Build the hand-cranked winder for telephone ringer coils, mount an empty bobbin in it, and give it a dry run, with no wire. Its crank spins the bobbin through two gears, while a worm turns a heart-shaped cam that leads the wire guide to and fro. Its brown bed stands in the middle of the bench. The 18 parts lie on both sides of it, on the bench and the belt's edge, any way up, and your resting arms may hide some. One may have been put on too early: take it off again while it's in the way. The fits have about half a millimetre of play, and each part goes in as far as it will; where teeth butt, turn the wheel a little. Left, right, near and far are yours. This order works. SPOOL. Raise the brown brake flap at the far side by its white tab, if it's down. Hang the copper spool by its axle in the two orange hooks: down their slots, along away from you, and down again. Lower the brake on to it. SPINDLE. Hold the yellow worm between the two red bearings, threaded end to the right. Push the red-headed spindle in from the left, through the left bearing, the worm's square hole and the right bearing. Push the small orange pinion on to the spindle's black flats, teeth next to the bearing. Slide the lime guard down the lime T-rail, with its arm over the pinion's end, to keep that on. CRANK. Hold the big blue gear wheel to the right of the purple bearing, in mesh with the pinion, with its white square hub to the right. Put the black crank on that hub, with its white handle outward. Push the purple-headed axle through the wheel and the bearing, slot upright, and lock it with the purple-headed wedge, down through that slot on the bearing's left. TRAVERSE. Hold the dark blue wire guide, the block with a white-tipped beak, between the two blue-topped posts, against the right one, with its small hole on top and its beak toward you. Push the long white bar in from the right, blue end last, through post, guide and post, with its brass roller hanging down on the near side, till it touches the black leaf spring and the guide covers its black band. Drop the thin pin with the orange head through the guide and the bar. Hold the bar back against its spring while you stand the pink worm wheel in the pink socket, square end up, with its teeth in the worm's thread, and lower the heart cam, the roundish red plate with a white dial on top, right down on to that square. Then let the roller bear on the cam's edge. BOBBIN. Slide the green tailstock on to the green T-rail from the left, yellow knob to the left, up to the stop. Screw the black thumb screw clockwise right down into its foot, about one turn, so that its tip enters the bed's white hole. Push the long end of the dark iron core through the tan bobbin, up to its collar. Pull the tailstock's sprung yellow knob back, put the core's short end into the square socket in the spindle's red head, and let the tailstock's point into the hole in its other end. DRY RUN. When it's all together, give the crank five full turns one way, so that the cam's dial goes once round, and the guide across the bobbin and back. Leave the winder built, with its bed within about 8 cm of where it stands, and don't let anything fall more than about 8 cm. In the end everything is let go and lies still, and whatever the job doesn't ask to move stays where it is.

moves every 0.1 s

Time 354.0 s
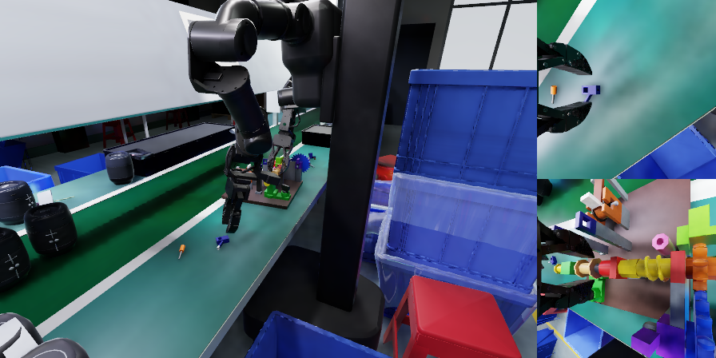C523 R505611527477588459594509468039e540526623 L466626438475596490538500407049e478492403

L501530498
L495520497
L495513499
L495506500
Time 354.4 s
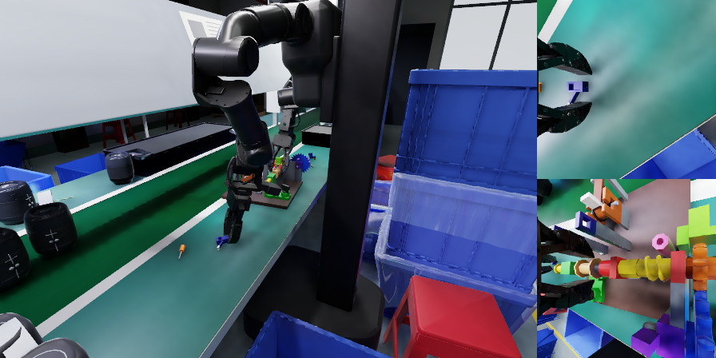C523 R505611527477588459594509468039e540526623 L467634437476596489538499407049e479498405

L496502502
L496500502
L496500502
L497500502
L497500501
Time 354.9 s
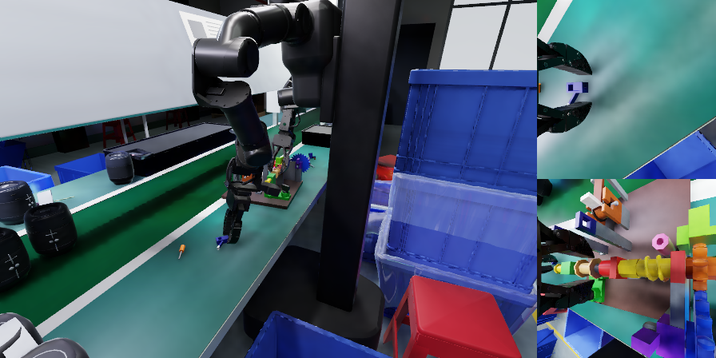C523 R505611527477588459594509468039e540526623 L466634437475596489538499407049e479499405

L498500501
hold
hold
hold
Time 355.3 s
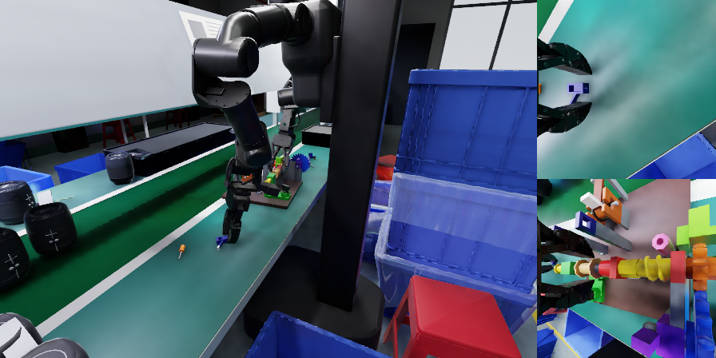C523 R505611527477588459594509468039e540526623 L466634437475596489538500407049e479499405

L500500500500500501460
L500500500500500501460
L501500499500500500460
L502500498500500500478
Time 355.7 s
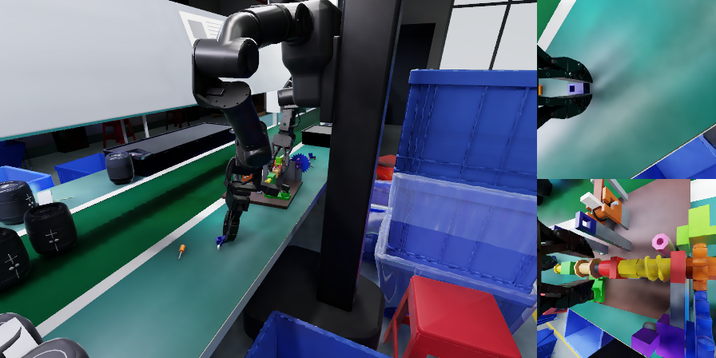C523 R505611527477588459594509468039e540526624 L465634438474596490538500407020e479499405

L502500499500500500481
L501500499500500500481
L501500499500500500481
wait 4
R502494503
R503488506
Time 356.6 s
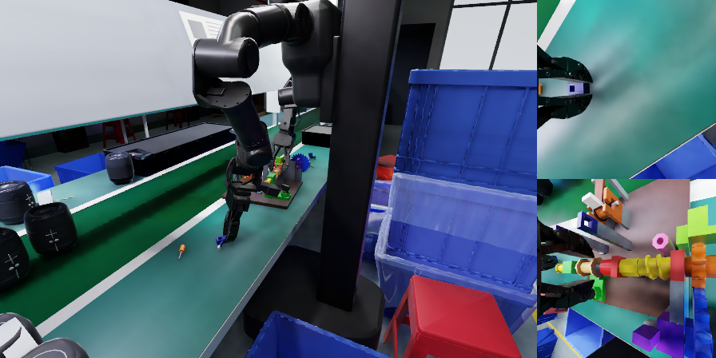C523 R506609527478588459594509468039e541525625 L465634438474596490538500407020e479499405

R505478512499501500500
R505470516498502499500
R504475517493506497500
R502483515489511496500
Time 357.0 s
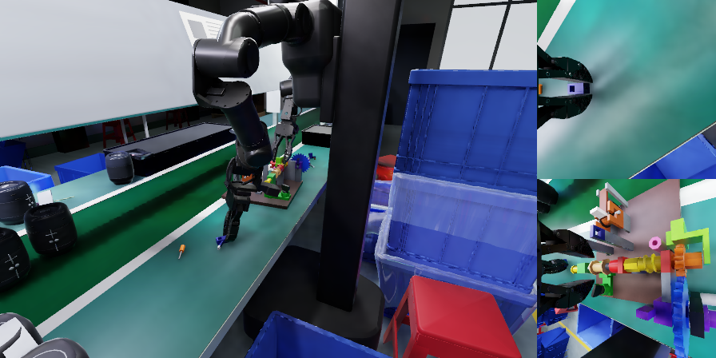C523 R508599532478586453592503461039e548518632 L465634438474596490538500407020e479499405

R503490518484517492500
R504492517480520490500
R503495523480522489500
R505495522479522488500
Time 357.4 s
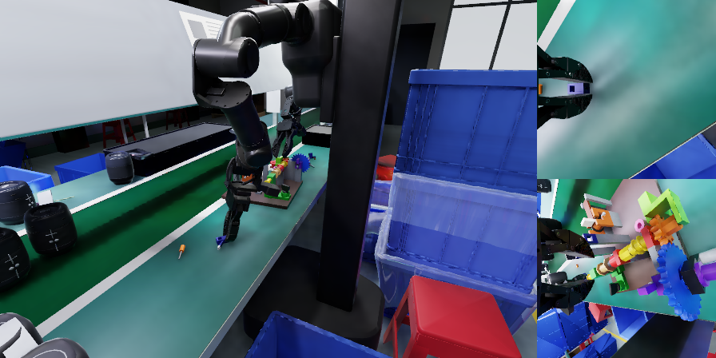C523 R509594537474572436576475441039e566506640 L465634438474596490538500407020e479499405

R504496523480522488500
R505497524480523488500
R505497524481523487500
R507498525482523486500
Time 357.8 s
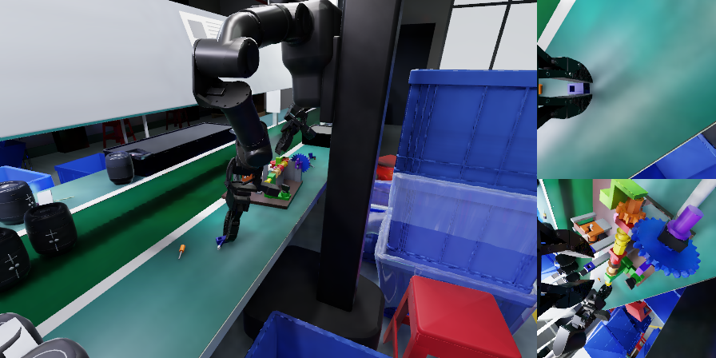C523 R510591546463557427547443432039e577498641 L465634438474596490538500407020e479499405

R506498524483524486500
R507500525483524485500
R508500525484523484500
R507500526486523483500
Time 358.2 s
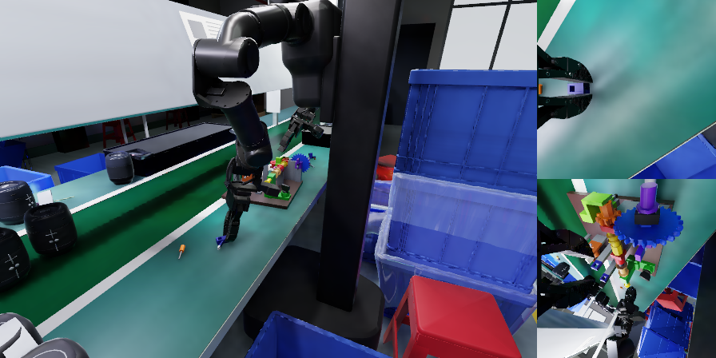C523 R511590556449549429508421440039e582492641 L465634438474596490538500407020e479499405

R507499526486524482500
R507500527486524482500
R507500526487523482500
R507499526487523482500
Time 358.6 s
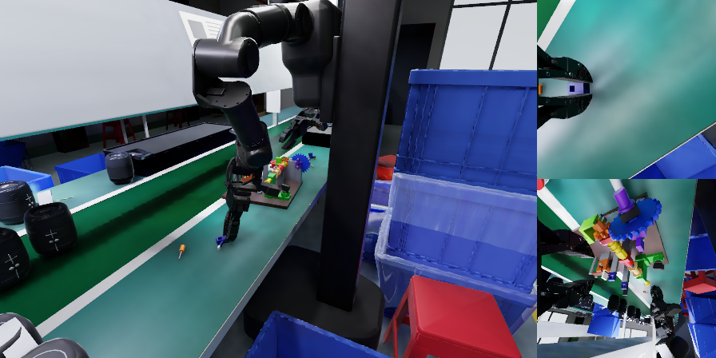C523 R513590567439551440466414462039e586486641 L465634438474596490538500407020e479499405

R508498525487523482500
R509499526487522482500
R510499526487522482500
R510499527487523481500
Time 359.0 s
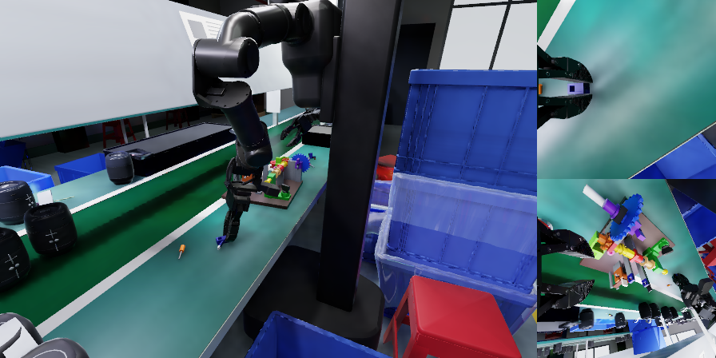C523 R517590578435558451435424496039e588478641 L465634438474596490538500407020e479499405

R510499527487522481500
R511499528488521481500
R512499529488521481500
R513499529488522481500
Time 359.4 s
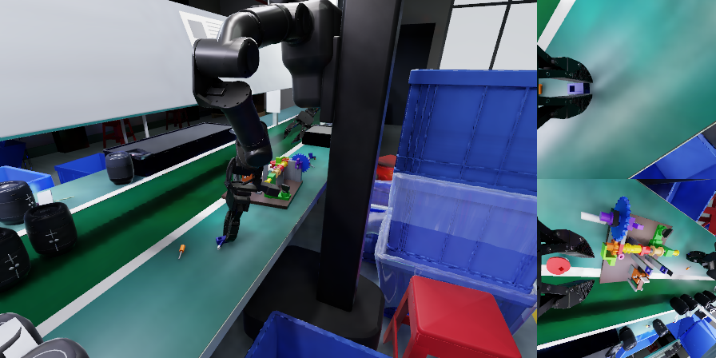C523 R522590588439568459421449534039e591470640 L465634438474596490538500407020e479499405

R514500530488522480500
R515500530488521480500
R513500528489519482500
R512500527489518483500
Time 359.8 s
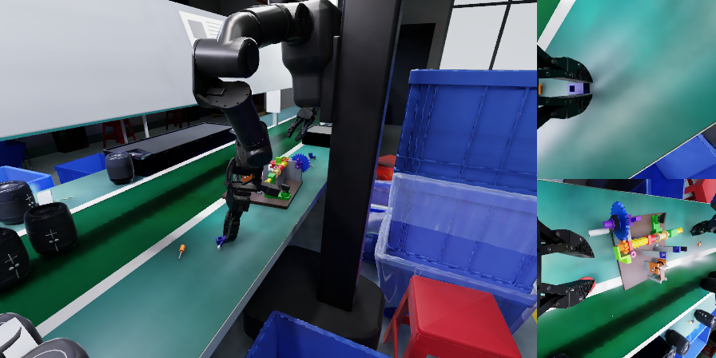C523 R528590599449577462426483565039e592463639 L465634438474596490538500407020e479499405

R510500522492515486500
R508500519494512489500
R505500512496507493500
R503500510499504496500
